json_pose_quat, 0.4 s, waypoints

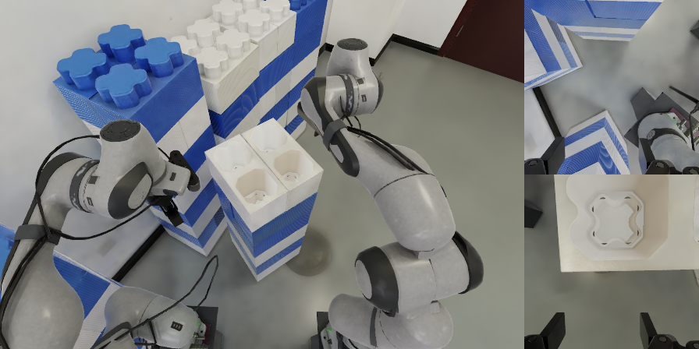R 529 -184 1031, 2 1 -100, 81 58 2, 69. L 249 265 1027, 0 0 -100, -78 -62 0, 70. Camera -87 -13 1752, 55 3 -83, 4 -100 -1
{"right": {"position": [0.529, -0.184, 1.031], "rotation": [0.004, 0.458, 0.889, 0.010], "gripper": 0.069}, "left": {"position": [0.249, 0.265, 1.027], "rotation": [0.000, -0.900, 0.435, 0.002], "gripper": 0.070}}

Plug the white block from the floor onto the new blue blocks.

{"right": {"position": [0.498, -0.279, 1.040], "rotation": [0.000, 0.451, 0.893, 0.002], "gripper": 0.070}}
